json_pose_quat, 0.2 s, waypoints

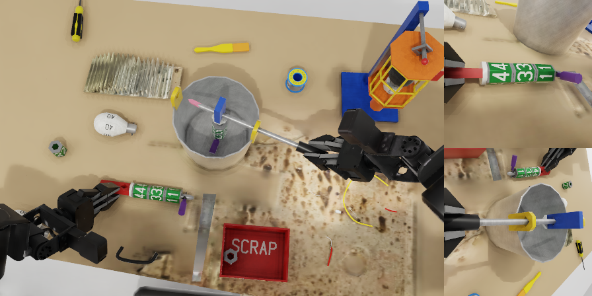R 424 -153 181, 19 69 -70, 95 -29 -3, 20. L 330 263 29, 61 -51 -61, -70 3 -72, 12. Camera 159 1 1087, 27 3 -96, 10 -99 0
{"right": {"position": [0.424, -0.153, 0.181], "rotation": [0.242, -0.746, -0.542, -0.301], "gripper": 0.020}, "left": {"position": [0.330, 0.263, 0.029], "rotation": [0.095, -0.548, 0.712, -0.429], "gripper": 0.012}}

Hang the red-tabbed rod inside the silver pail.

{"right": {"position": [0.429, -0.135, 0.184], "rotation": [0.240, -0.745, -0.543, -0.304], "gripper": 0.000}, "left": {"position": [0.330, 0.264, 0.029], "rotation": [0.092, -0.548, 0.711, -0.432], "gripper": 0.000}}
